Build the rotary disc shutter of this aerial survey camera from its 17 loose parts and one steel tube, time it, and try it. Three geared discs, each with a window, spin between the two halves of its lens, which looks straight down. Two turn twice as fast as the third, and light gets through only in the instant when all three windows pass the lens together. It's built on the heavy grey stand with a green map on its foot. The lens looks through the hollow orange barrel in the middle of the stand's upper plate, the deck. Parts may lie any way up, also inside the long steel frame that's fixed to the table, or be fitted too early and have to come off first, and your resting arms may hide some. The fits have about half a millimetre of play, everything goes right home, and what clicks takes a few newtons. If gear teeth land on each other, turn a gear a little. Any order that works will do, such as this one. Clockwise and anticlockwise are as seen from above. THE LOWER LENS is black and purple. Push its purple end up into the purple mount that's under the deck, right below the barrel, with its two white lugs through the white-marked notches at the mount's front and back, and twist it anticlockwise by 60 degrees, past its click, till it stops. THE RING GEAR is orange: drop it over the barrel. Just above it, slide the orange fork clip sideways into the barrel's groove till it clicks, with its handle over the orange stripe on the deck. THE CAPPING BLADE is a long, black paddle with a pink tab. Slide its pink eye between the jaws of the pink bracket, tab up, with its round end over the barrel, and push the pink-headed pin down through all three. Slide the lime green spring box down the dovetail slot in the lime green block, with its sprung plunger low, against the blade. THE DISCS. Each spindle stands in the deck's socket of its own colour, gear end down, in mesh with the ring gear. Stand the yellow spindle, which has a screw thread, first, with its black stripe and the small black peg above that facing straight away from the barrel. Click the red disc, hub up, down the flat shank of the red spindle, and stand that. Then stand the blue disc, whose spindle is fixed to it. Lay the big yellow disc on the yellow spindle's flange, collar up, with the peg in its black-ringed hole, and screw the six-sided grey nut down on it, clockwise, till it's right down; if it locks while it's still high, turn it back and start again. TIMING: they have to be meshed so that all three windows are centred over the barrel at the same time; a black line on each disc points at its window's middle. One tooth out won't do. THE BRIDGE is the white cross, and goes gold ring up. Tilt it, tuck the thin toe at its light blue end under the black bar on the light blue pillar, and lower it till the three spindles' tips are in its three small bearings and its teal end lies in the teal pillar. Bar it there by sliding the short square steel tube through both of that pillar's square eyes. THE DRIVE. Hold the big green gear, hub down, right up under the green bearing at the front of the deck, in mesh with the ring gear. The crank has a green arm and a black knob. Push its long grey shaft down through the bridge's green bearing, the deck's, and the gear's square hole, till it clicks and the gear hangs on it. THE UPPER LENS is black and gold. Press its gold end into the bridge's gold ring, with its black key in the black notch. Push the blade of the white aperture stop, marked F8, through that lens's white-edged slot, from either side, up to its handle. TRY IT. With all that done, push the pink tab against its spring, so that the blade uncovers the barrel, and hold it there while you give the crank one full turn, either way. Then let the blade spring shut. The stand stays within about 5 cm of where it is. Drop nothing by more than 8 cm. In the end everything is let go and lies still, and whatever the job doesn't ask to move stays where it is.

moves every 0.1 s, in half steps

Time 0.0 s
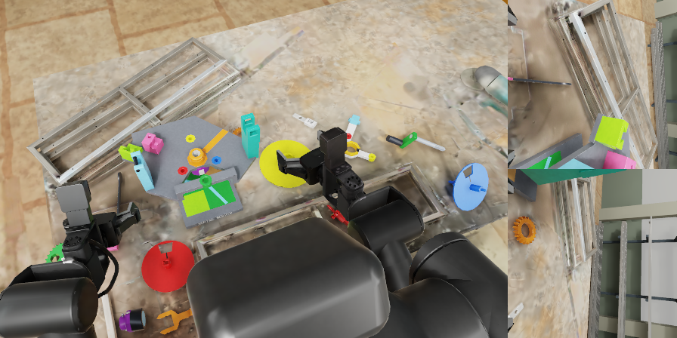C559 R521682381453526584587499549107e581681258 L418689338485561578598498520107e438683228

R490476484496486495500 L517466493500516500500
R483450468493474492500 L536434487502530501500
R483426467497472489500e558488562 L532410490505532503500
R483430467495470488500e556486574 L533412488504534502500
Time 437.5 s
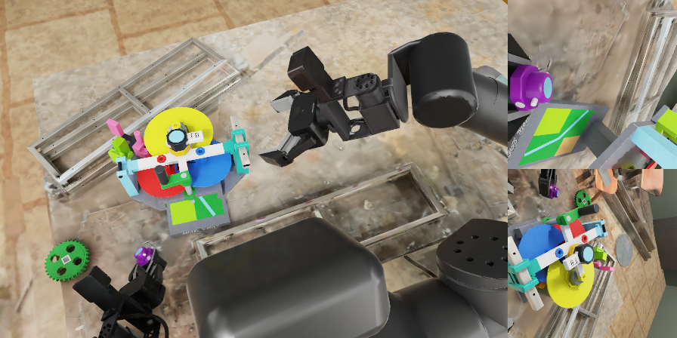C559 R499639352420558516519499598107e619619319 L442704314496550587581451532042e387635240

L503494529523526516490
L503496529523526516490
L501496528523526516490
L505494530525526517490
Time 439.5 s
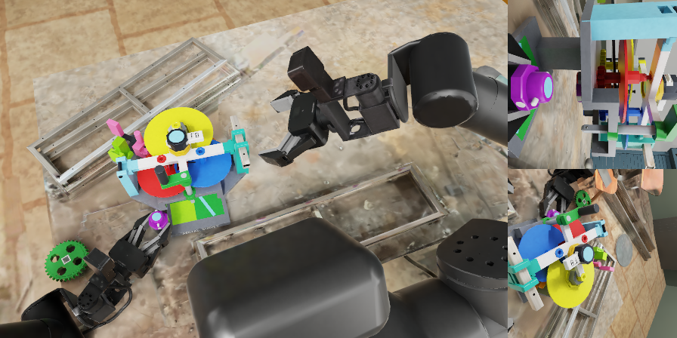C559 R499639352420558516519499598107e619619319 L445701335552501586586499448042e394642255

hold
hold
L511498517
L523498534
L527496543
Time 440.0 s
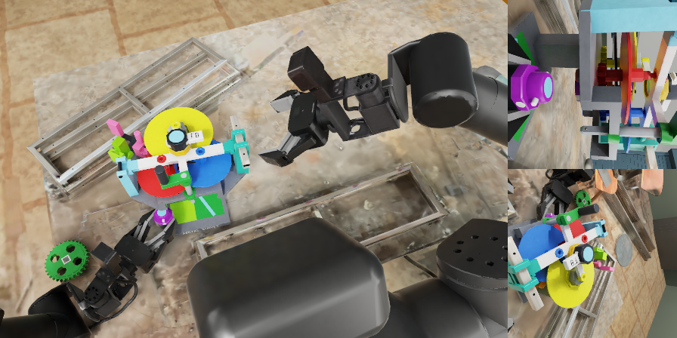C559 R499639352420558516519499598107e619619319 L449701339552501586586498448042e395643258

L523496543
L523498543
L525498542
L525498542
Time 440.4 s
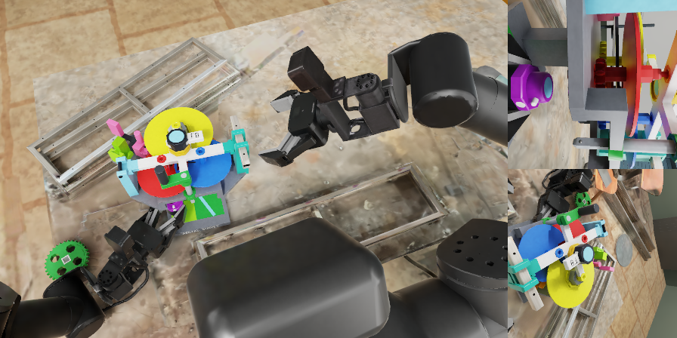C559 R499639352420558516519499598107e619619319 L453701348551501586586499449042e399644263

L525498542
L525498542
L526498541501500498490
L524498537
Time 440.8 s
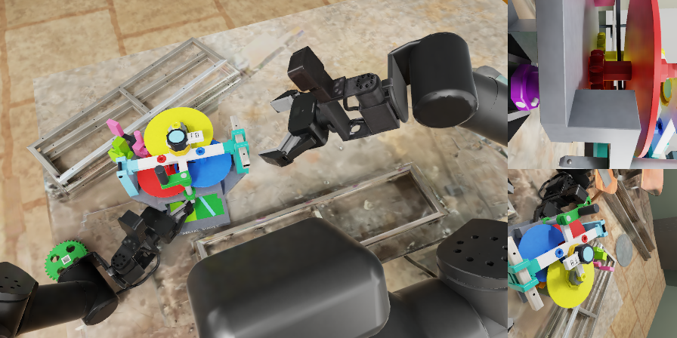C559 R499639352420558516519499598107e619619319 L458701356551500586586498449042e403645268

L519500532
L515498528
L510494516
L505490507
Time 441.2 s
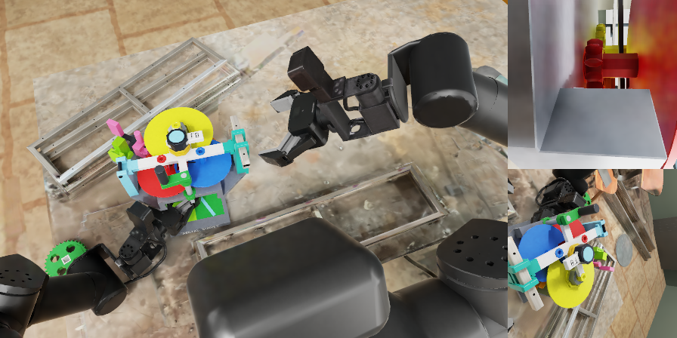C559 R499639352420558516519499598107e619619319 L461701360552500586586498448042e405646271

L500488504
L499488502
L500488500
L500488500
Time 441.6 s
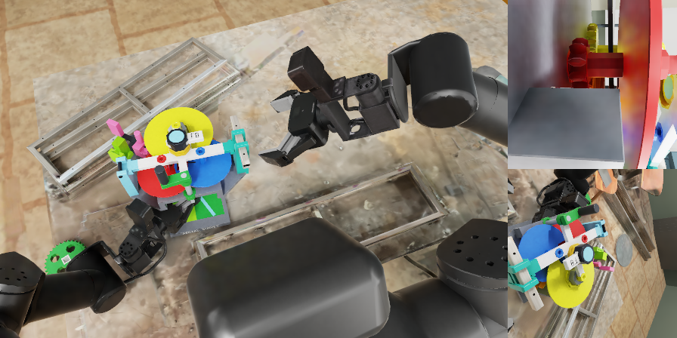C559 R499639352420558516519499598107e619619319 L461698361551500586586498449042e404644271

L499488502
L500488500
L500490500
L500492500
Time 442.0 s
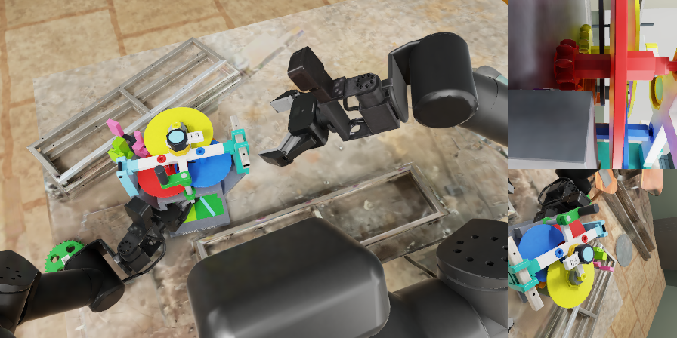C559 R499639352420558516519499598107e619619319 L461697361551500586586498449042e403643271

L500494500
L500494500
L500496500
hold
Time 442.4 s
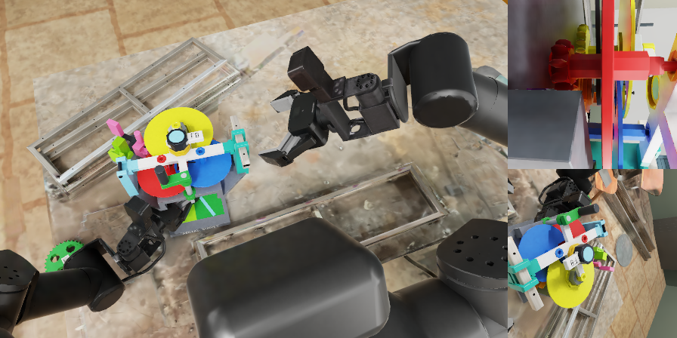C559 R499639352420558516519499598107e619619319 L461696361551500586586498449042e403642271

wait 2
L500496500
L500496500
L500496500
L500496500
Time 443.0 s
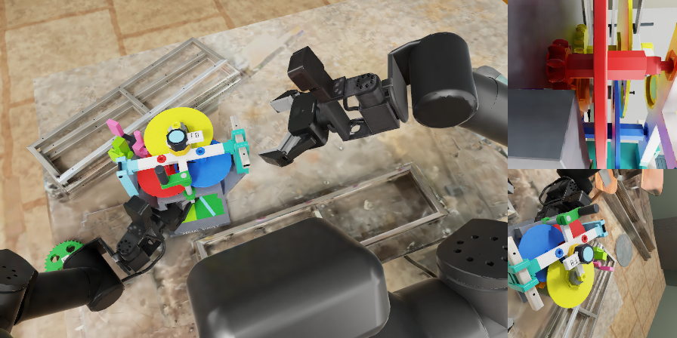C559 R499639352420558516519499598107e619619319 L461696361551501586586498449042e403642271

L499496502500488500490
L499496502501476498490
L499496502501472498490
L499496502501472498490
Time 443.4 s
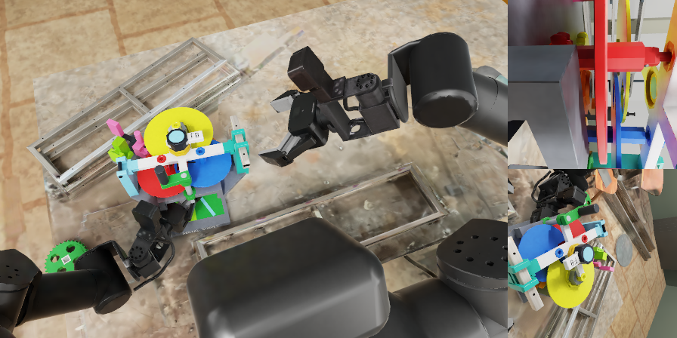C559 R499639352420558516519499598107e619619319 L461696361536501593593499464042e403642272

L499496502501472498490
L499496502501472498490
L499496502501472498490
L497496501501472498490
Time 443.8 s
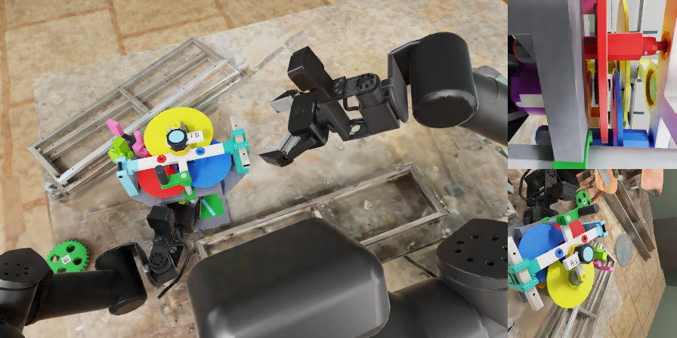C559 R499639352420558516519499598107e619619319 L460696361516500599599499484042e406645273

L497496501501472498490
L497496501501470498490
L497496501501470498490
L497496501501470498490
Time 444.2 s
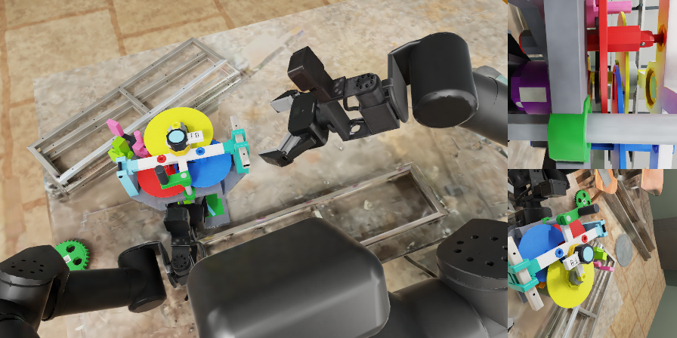C559 R499639352420558516519499598107e619619319 L460696361494500600600499506042e410648275

L497496501501470498490
L497496501501472498490e522532493
L497496501501472498490e520536488
L495496502501470498490
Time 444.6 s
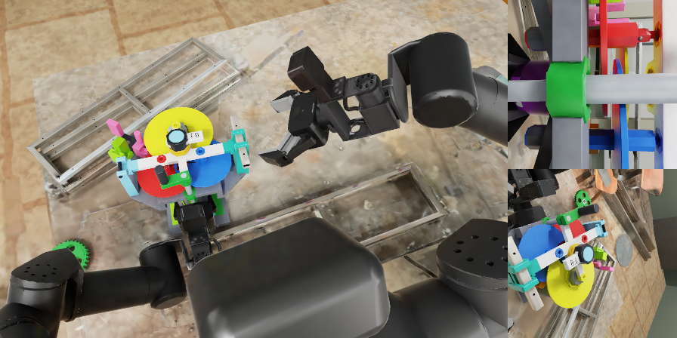C559 R499639352420558516519499598107e619619319 L460696361474501596596499526042e415654275

L495496502501470498490
L496496500503470499490e532548478
L496496500503468499490e536572449
L493498501502468496490
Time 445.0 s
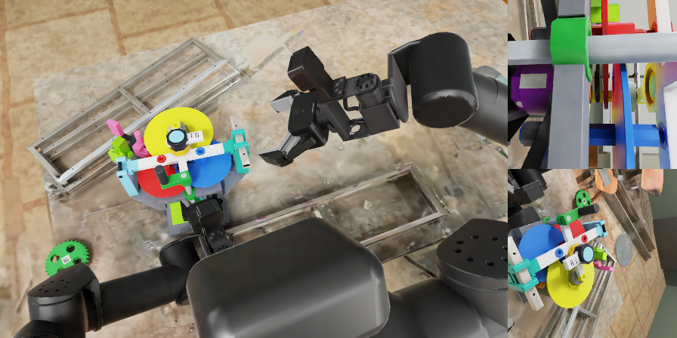C559 R499639352420558516519499598107e619619319 L459696361454500589589500546042e421662271

L495498502502480496490
L496498500501492498490e510518485
L496498500
L497498501
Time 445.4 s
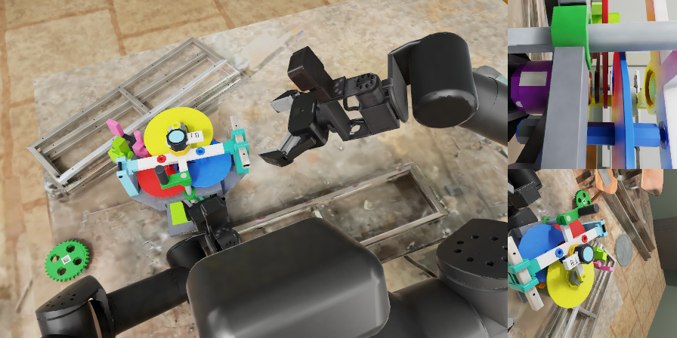C559 R499639352420558516519499598107e619619319 L459696361449500586586499551042e425667267

L497496501
L497496501
L497498501
L497498501
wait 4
L497502501
L497506501
L497506501
L497506501e504512484
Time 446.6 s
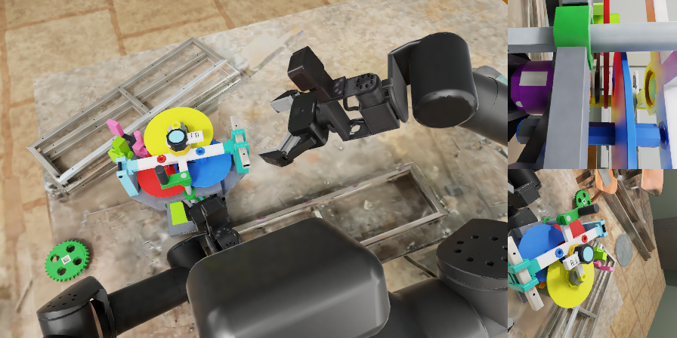C559 R499639352420558516519499598107e619619319 L459696361449499586586498551042e425668267

L497506501e503510486
L498506499
L498506499
L497506501
L500504500
L500504500
L497504501
L498504499
L500504500
L499504502
L498504499
L500502500
L500498500
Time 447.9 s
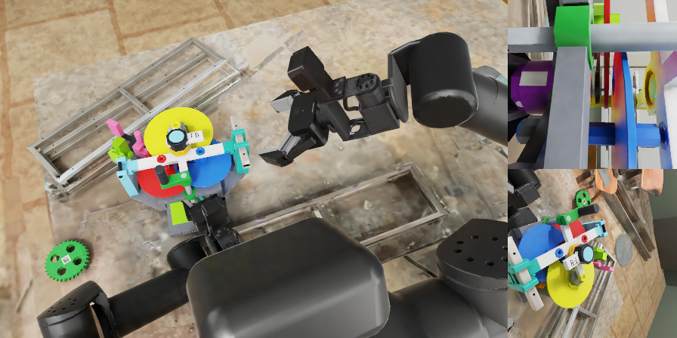C559 R499639352420558516519499598107e619619319 L459696361449499586586498551042e426669265

L500498500498498499490
L500500500500496500490e517522475
L500500500500492500490e525530470
L496500498499492497490
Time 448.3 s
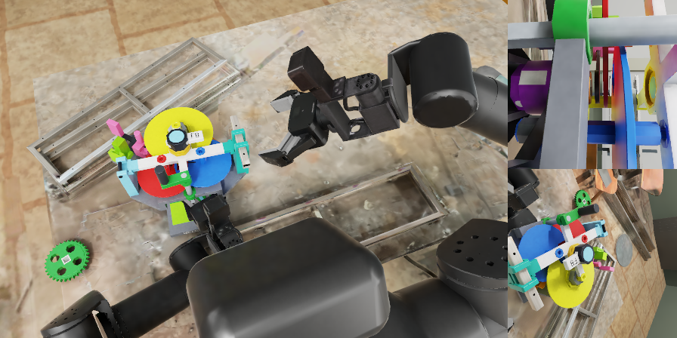C559 R499639352420558516519499598107e619619319 L459696361446500584584499554042e428672262

hold
Le508508493
Le508508493
hold
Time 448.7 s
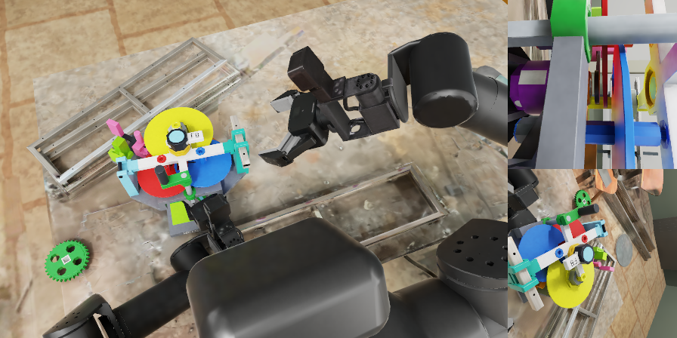C559 R499639352420558516519499598107e619619319 L459695361445500584584499555043e429673261

hold
hold
L500500500500498500516
L500500500500498500516
L500500500500500500513
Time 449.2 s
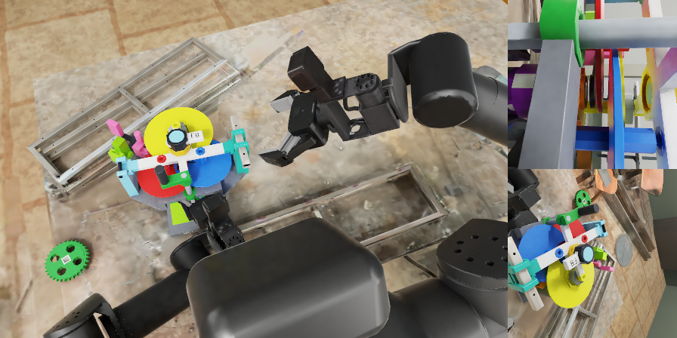C559 R499639352420558516519499598107e619619319 L458695361443500582582498557055e429673261

L507506499
L507506499
L505504498
L503502499
L516502481
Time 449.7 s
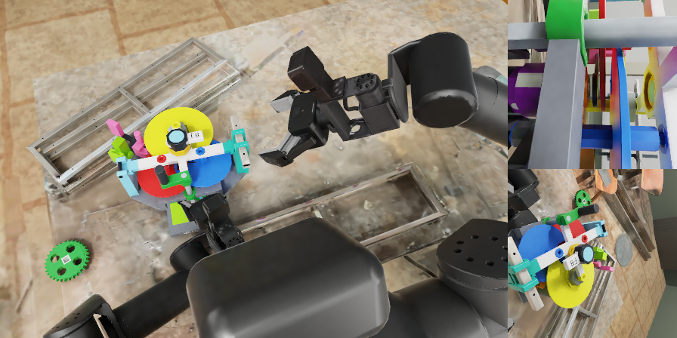C559 R499639352420558516519499598107e619619319 L459695361444500583583498556057e430674260

L529502461
L535504450
L532502451e517526455
L532502451e522528448
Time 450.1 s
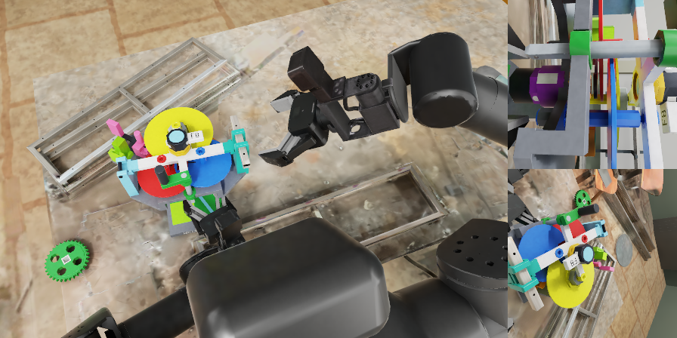C559 R499639352420558516519499598107e619619319 L466695351445499584584499555057e430676255

L528508449
L493502462486508497506
L456500473474518498506e428484438
L431494476471520499509e412472430
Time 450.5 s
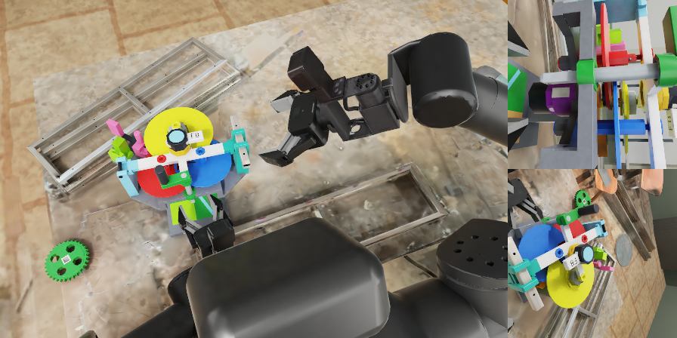C559 R499639352420558516519499598107e619619319 L462696344452511587588505547062e423675245

L431496473470518498507
L432494474471518499509
L431494476473518500507
L457492487485512499500
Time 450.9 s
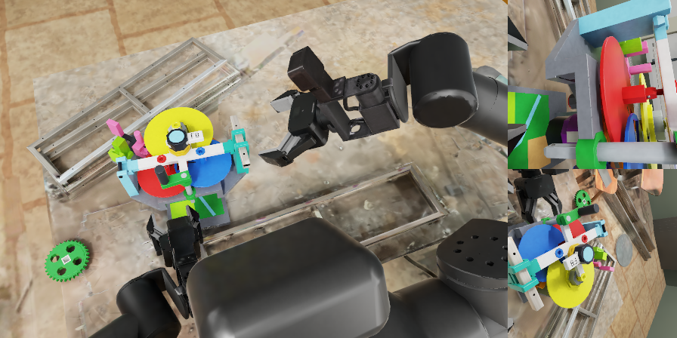C559 R499639352420558516519499598107e619619319 L449697339464530588593512534072e405664235

L455492486485512499507
L446502479476518499506
L448494487485510503500
L453494487484510501506
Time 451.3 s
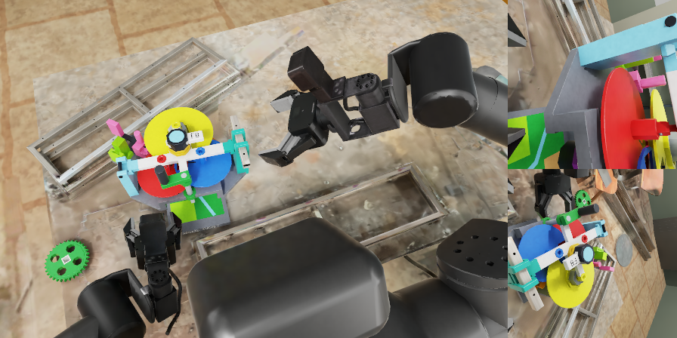C559 R499639352420558516519499598107e619619319 L441698335473543586596516522079e396653230

L448504480476518499505
L448494487486510502500
L451496486484510501507
L446506479476518499506
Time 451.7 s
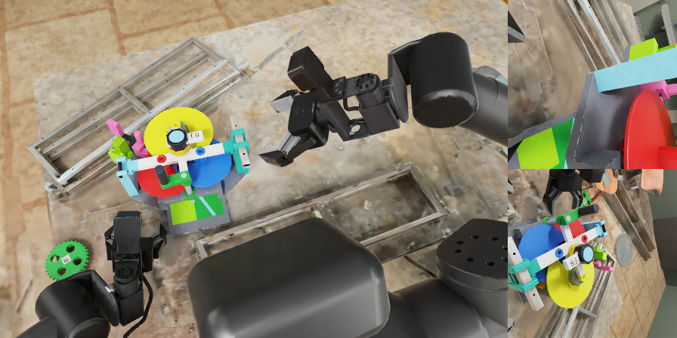C559 R499639352420558516519499598107e619619319 L431699331484557581598517508086e389641225

L447496488485510503500
L450498488483510502506
L444508478474518498506
L445498489486510502500
